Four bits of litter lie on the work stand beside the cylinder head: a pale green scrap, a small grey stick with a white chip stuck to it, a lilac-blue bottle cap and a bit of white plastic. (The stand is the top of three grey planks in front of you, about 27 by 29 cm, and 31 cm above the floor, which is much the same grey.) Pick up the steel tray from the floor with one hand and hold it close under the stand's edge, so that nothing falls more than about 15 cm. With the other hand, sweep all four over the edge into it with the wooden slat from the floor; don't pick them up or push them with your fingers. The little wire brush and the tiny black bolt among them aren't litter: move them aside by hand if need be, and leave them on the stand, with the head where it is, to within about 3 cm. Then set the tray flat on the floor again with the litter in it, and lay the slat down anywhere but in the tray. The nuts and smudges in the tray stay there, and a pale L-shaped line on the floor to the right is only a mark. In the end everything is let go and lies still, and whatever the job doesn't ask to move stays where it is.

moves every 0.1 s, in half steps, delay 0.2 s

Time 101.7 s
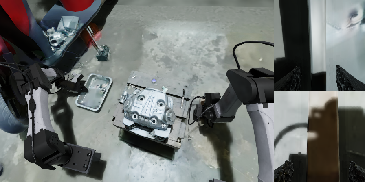C563 R572708315507592538597503475053 L383709364549586510585455472031

R501500497500500500471 L503502501498500501491
R501500497500500500471 L503502501498500501491
R501500497500500500471 L503502501498500501491
hold
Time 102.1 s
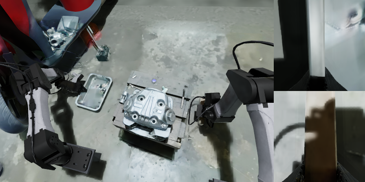C563 R572708315507592538597503475030 L383709364550586510585455472010

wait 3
R499474498 L501480497
R499448498 L503458493
R497412499 L507434493
R497380514 L508412495
R497366528 L508400512505500504491
R495370532506502498490 L506394532512500507491
R493382514 L508392545516500506491
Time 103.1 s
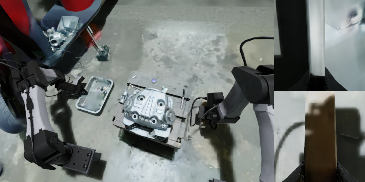C563 R572699311507593536597503474030 L386706356552585504583451474010

R491424497 L503408548516498506491
R488408486494502499490 L522404538515498505491
R489384483494504499490 L544396527512496504491
R490366488494506499490 L556392521511498502491
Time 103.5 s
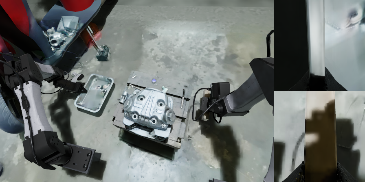C563 R571683316507591540597504475030 L389698357550586505584453472010

R492364503501506497490 L554392532514498503491
R494384494498506497490 L546400542518496505491
R499426479491506497490 L527416537517494504491
R500428474490508495490 L528420532516494502491
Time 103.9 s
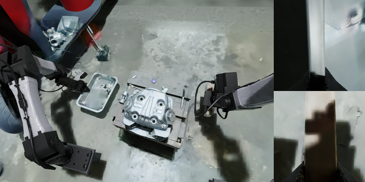C563 R569665317506591541597505476030 L398690354550587502583453472010

R500416478492508495490 L534418530516494502491
R498394487497508495490 L545412525514496500491
R500402500501506494490 L537416531516496502491
R501402502501506494490 L537416535516496502491
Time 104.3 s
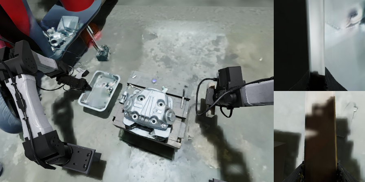C563 R568654313506593537597504475030 L405684352549587503584454472010

R500400500498508494490 L539416530516494502491
R501386497498508494490 L546412523514496500491
R499396503503508493490 L538420525514496500491
R497396502503508493490 L539420527517496501491
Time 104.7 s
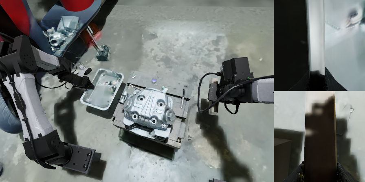C563 R567645313506593536597503475030 L411679352548588503585455472010

R494398494501508494490 L539422527517496501491
R488386493499508496490 L546418520516496499491
R493398497504508495490 L538426525516496499491
R475408502503508493490 L535430528516496499491
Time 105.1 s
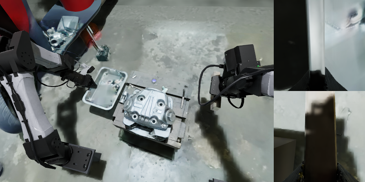C563 R565634314507593535597503474030 L417674351548588502585455472010

R455424501500508493490 L534434526516494499491
R437424505500508493490 L538432521516494499491
R457438507501508494490 L530436524516496499491
R461460506501512494490 L531438525518496498491
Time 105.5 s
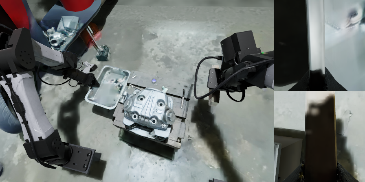C563 R558623316507593536597502475030 L423670350547588502585455472010

R456482505497514492490 L530442524518496498491
R438490512497514492490 L535442518518496498491
R447486511500510493490 L533444521518496498491
R452482514503512493490 L536446522519496497491
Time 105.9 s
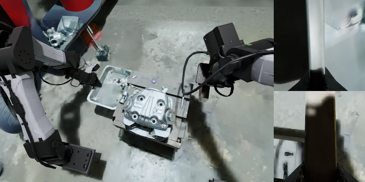C563 R546620318508593535597502475030 L428668347547588502585456472010

R458482516503514493490 L534448523519496497491
R460484519503514493490 L531448523519496497491
R458488513503510493490 L531448525519496497491
R468490509503510493490 L526450529521496499491
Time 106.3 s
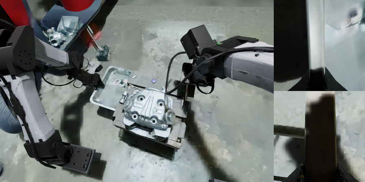C563 R536621321508593535597502474030 L432667345547588501585456472010

R477490508505510492490 L522450531521496499491
R487486509505510492490 L516452532521496499491
R493486507505510492490 L515452533519496497491
R497486509505508492490 L515452533521498496491
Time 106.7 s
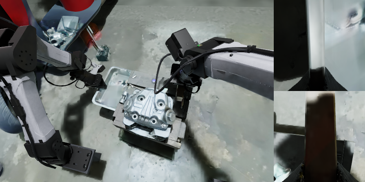C563 R530624322508594534596502474030 L435666344546589501586456473010

R497490507505508492490 L516452532521498496491
R497492507505508492490 L517452530521498496491
R495490508506506494490 L518450531519498497491
R493488512506506494490 L516450532519498497491
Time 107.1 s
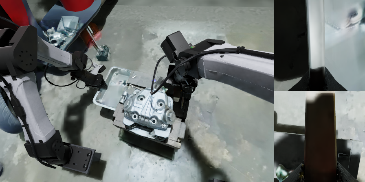C563 R528626322509594533596500472030 L436667344546589502586456473010

R495484515508506495490 L515450533521498496491
R495480515508506495490 L515450533521498496491
R500476514508506495490 L515450533520498494491
R503474515509506496490 L515452533520500494491
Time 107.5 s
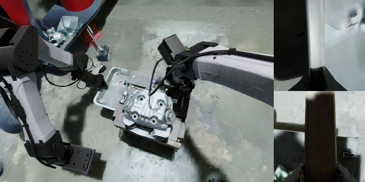C563 R526628322510594532596500472030 L436666343545589502586457473010

R503474515509506496490 L515452533520500494491
R503474512509506496490 L515452533520500494491
R503474512508506495490 L515452533520500494491
R503474512508506495490 L515452533520500494491
R504474514508506495490 L515452533520500494491
R503474512508506495490 L514454532518500495491
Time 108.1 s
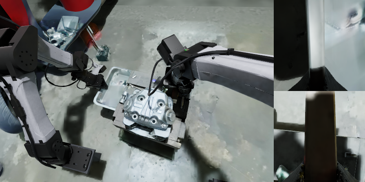C563 R526628322510594532596500472030 L436666344545589502586457473010

R503474512508506495490 L511464524514500496491
R505476511508506495490 L509478513508500495491
R503474512508506495490 L506490506504498495491
R503476512508506495490 L504492502
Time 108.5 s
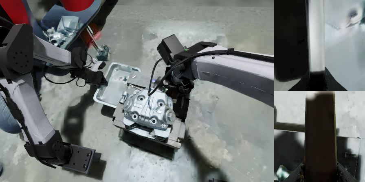C563 R526628322510594532596500472030 L437662347545589508586459470010

R505476511508506495490 L505492504
R505476511508504495490 L505492504
R505476511508504495490 L505490504
R503474512508504495490 L505490504
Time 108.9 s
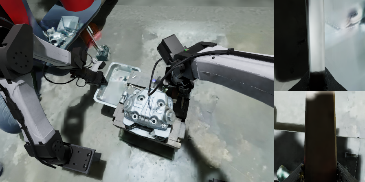C563 R526628322510594532596500472030 L437662347545589508586459471010

R505476511508504495490 L505490504
R505476511508506495490 L505490504
R503476512508504495490 L505490504
R503474512508504495490 L505490504
R505474511508504495490 L505492504
R505474511508504495490 L505492504
R505476511508504495490 L504496502
R503476512508504495490 L503496501
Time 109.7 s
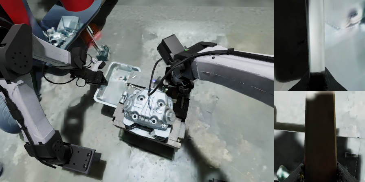C563 R526628322510594532596500472030 L438661347545589509586459471010

R505476511508504495490 L503498501
R505480511510504493490 L503498501
R505486511510504493490 L503496501
R505490511513504494490 L503498501
R505498508512504492490 L503498501
R508504505509506492490 L503498501
R509506503509506492490 L503498501
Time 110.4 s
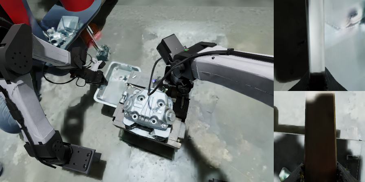C563 R526628323509593534596501472030 L438661347546589509586459470010

R509508503507506493490 L503498501
R511510502507506493490 L503496501
R509508503506506494490 L503496501
R509508503506506494490 L503498501
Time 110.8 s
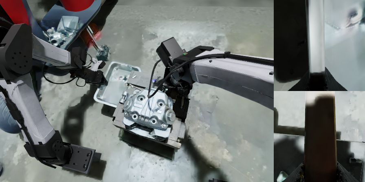C563 R525630323509593536596501472030 L438661347546589509586459470010

R510512501505506492490 L503498501
R512516497503504493490 L503498501
R513522494502504492490 L503498501
R500500500500500500490
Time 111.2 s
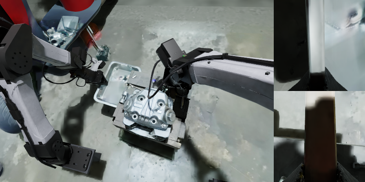C563 R525631324509592538596502472030 L438661347546589509586459470010

hold
hold
hold
hold
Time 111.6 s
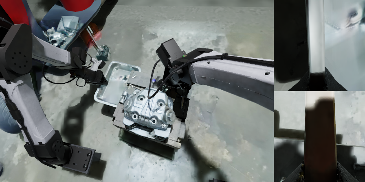C563 R525631325509592538596502472030 L438661347546588510586458470010

hold
R494500502499502496490
R489500505500504493490
R476502511500502493490
R467504512500498493490
R463506510500496493490
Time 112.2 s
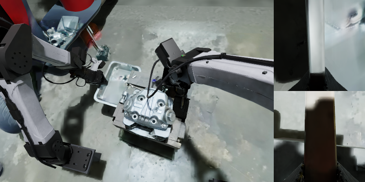C563 R523631326509592539596502472030 L438661347546588510586458470010

R464508507497494492490
R463508505496494493490
R464510504494492494490
R463510502494492494490
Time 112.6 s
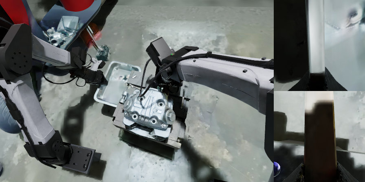C563 R517631329509591541597502475030 L438661347546588510586458471010

R462510501494490494490
R460512500492488495490
R458512498492488495490
R458512498491488494490
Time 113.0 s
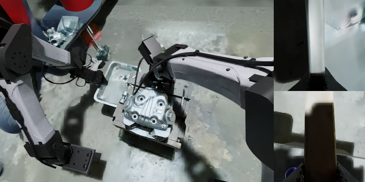C563 R511631333507590543598502478030 L438661347546588510586458471010

R457512497491490494490
R459514496491490494490
R461514495491490494490
R461514495491490494490
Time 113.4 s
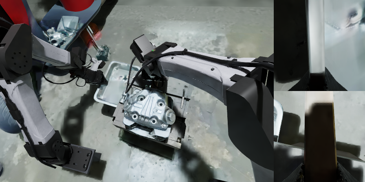C563 R504631336505590543598502483030 L438661347546588510586458471010

R461514495491490494490
R460516493491490494490
R458516491491490494490
R457516490490488492490
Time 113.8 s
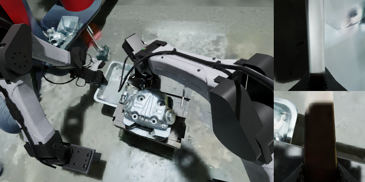C563 R497631338504590544599503486030 L438661347546588510586458471010

R459516488490488492490
R460518486490486492490
R460518483490486492490
R459518481490488492490
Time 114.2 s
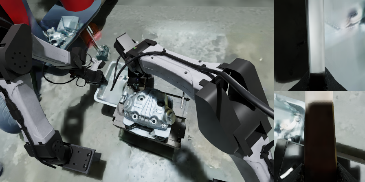C563 R489631341501590544600503492030 L438661347546588510586458471010

R458518480490490492490
R459518477490492492490
R460518476490494492490
R462518475490496492490
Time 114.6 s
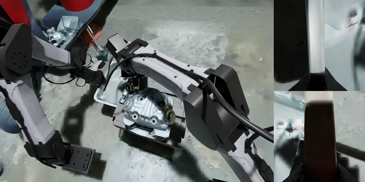C563 R483631341499590544600503496030 L438661347546588510586458471010

R464518474490498492490
R477504472487498492490
R491488472487498492490
R511470469489500490490
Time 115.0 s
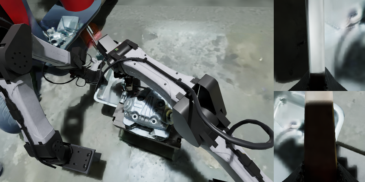C563 R474631342497589545600503500030 L438661347546588510586458471010

R526452466489500490490
R541440468492494491490
R554430470497488495490
R566424469501484497490
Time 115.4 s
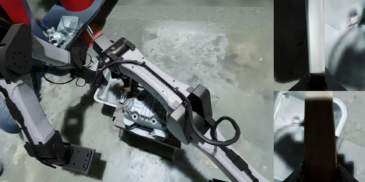C563 R474630340499591541600501501030 L438661347546588510586458471010

R567406475505482504490
R545414504512484511490
R529426512515484512490
R520432506514486510490
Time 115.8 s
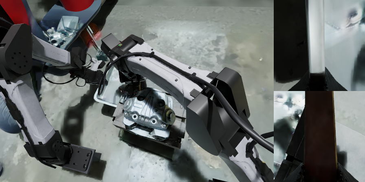C563 R485627332502594534600495507030 L438661347546588510586458471010

R513428506515486509490
R510422508515490509490
R511422510515492509490
R514424510514494510490
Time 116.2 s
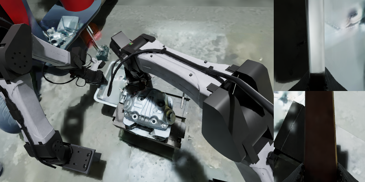C563 R489626331499594533599496513030 L438661347546588510586458471010

R516428506513494508490
R518430505513494508490
R512432507513494508490
R505434508514496507490
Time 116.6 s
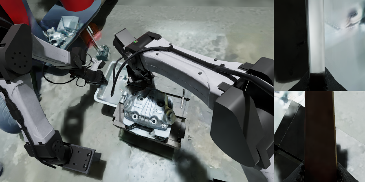C563 R491624330497594534599497516030 L438661347546588510586458471010

R500434512514498507490
R501438509514498507490
R501438509513500508490
R501438509513500508490
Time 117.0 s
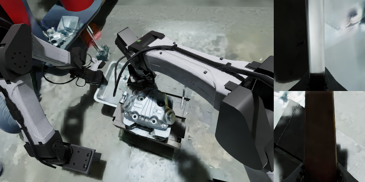C563 R492623330496594534598497518030 L438661347546588510586458470010

R501436509513500508490
R501436509513500508490
R501436509512500507490
R501436509513500506490
R501436509513500506490
R502436511513500506490
R502436511513500506490
R502436511513500506490
R501436509513500506490
R502436511513500506490
R503440508512500507490
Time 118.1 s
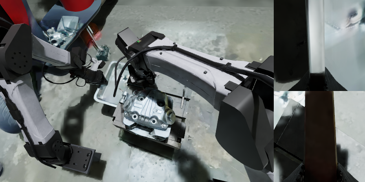C563 R492623330496594534598498518030 L438661347546588510586458470010

R503446508510500505490
R503452508510500505490
R503454508510500505490
R503454508510500505490
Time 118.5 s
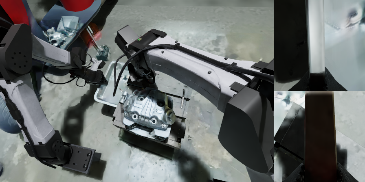C563 R492621330495594535598498519030 L438661347546588510586458470010

R503456508510502505490
R503456508509502503490
R504456507509502503490
R504458507508502505490
R504456507508502505490
R491474520509500503490 L494500487
R480490532509498503490 L485500474
R461500540508492505490 L478500459
R448516541508488505490 L473500451
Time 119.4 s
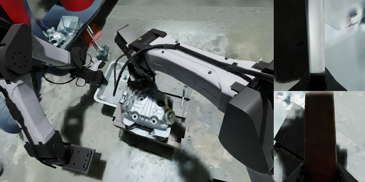C563 R492620331494593536598499519030 L438661347547587511585457470010

R459524525503488501490 L477502458
R459520510500484500490 L478506462497502507491
R453506504503482501490 L479506464497502507491
R446496502504478502490 L478508462497500507491
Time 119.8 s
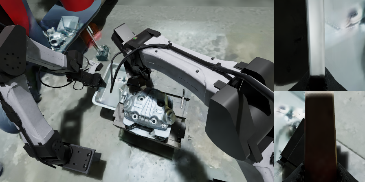C563 R487624336492592537597499523030 L436659343549586511584455470010

R449498495501480502490 L479508461497500507491
R458504494500482500490 L480510463498500508491
R467506493499486498490 L482510464497500509491
R475508490498486497490 L480510463495500508491
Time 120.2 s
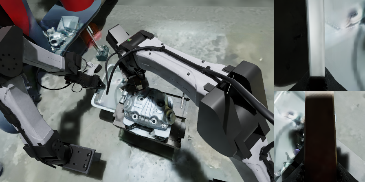C563 R481623337487591539595500530030 L435659340550586512584455470010

R473506491496488498490 L481512460494500509491
R473506491497488499490 L482512457494500509491
R475506490497488499490 L483512459494500509491
R482508488496490498490 L484512465492500510491
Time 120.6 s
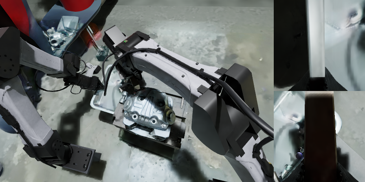C563 R477624337485591538594500535030 L435659338550586513584456469010

R486506490498492497490 L485514467491500508491
R487504492499494498490 L486516468491500508491
R490504492 L486516468491500508491
R490504492 L486514468491500508491
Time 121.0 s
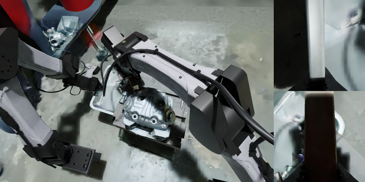C563 R476624337484591538593500538030 L434658338550585514584456469010

R490502492 L486514468491500508491
R490504492 L486514468491500508491
R490504492 L486516468491500508491
R490504492 L486516468491500508491
R490504492 L487514473491500508491
R490502492 L489512476491500508491
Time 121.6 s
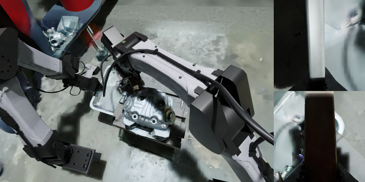C563 R476624337484591538592500538030 L434659337550586513584456469010

R493504493 L489512476491500508491
R495504496 L489512476491500508491
L489512476491500508491
L489512476491500508491
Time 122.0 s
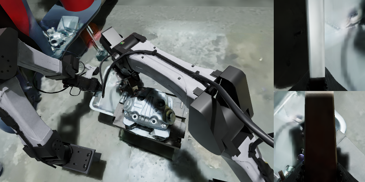C563 R475624336484591537592500539030 L434659337550586513584456469010

L489512476491500508491
L490510478493500507491
L490510480493500507491
L492508484494500506491
L494506487496500505491
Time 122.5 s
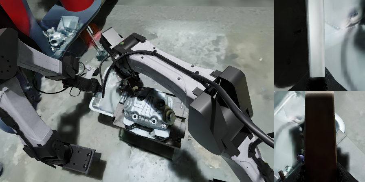C563 R475625336484592537592500540030 L434659336549586512585457469010

R500496500 L494506487496500505491
R500496500 L495506489495500503491
L495504492
L495504492
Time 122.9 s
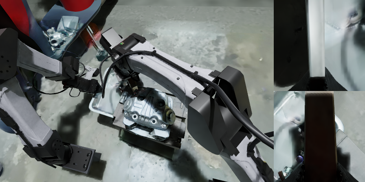C563 R475625336484592537592500540030 L433659335548587512585457470010

L495504492
R500502500 L495504492
R500510500 L495504492
R502512499 L496504491
R501518497 L496504493
R501524497 L497504495
R501526497 L497504495
R498524501 L498504497
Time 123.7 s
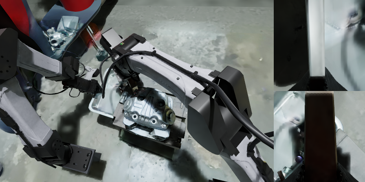C563 R475626336485592536592500540030 L433660334548587511585457470010

R497522502 L498502497
R495518503 L498502497
R497522502 L498504497
R497522502 L498504497
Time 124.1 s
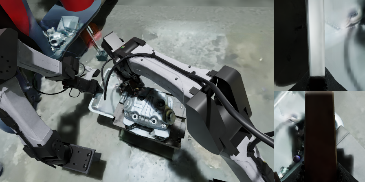C563 R476629335485592536592500540030 L433660334548587511585457470010

R497522502 L498502497
R497522502 L498504497
R495524503 L498504497
R497526502 L498502497
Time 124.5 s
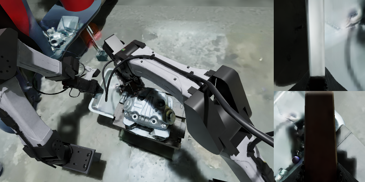C563 R476631335485592536592500540030 L433660334548587511585457470010

R500532500 L498502497
R501536497 L498504497
R503538493 L498502497
R500500500500500500490 L498504497
